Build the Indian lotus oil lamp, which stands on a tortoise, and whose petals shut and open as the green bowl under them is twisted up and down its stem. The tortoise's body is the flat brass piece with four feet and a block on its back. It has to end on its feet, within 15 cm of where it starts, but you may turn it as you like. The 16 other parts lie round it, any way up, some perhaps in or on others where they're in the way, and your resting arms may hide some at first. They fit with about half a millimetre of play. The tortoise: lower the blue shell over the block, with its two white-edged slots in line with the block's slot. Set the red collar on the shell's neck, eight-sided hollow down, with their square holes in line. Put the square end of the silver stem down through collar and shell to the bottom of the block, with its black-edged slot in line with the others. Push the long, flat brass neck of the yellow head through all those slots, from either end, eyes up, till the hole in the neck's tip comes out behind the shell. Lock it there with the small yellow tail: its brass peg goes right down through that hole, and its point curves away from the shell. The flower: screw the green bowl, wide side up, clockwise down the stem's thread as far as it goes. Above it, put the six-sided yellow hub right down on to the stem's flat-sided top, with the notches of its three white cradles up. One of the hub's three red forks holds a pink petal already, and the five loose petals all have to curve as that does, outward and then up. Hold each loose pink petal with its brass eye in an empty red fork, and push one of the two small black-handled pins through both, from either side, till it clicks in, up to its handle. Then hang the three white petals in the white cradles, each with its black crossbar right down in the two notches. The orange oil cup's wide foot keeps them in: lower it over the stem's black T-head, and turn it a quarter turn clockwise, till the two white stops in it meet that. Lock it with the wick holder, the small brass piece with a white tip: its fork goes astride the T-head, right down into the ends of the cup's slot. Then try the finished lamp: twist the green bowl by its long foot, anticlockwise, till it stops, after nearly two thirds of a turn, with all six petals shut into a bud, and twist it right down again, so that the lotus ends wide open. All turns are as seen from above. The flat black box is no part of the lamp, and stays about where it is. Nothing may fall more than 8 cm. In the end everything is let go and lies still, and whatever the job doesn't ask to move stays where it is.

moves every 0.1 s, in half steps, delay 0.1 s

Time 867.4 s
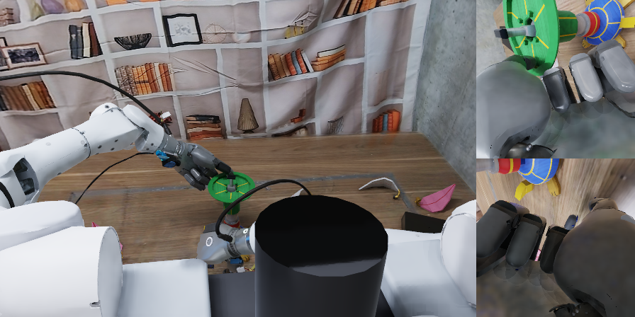C536 R491693402512593534589505455025e607627354 L501655444583535456500579562004e413595360

L494518497498492500499
L496518498498492502499
L496516498500492502499
L496514498500492500499
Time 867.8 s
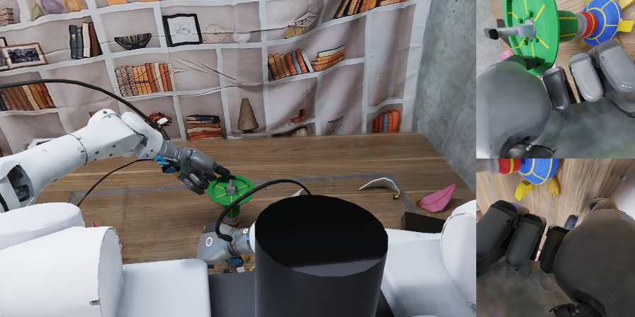C536 R491693402512593534589505455025e607627354 L500657444585535461496579561004e411597357

L494516497500492500499
L496514498
L500500500500500500499
hold
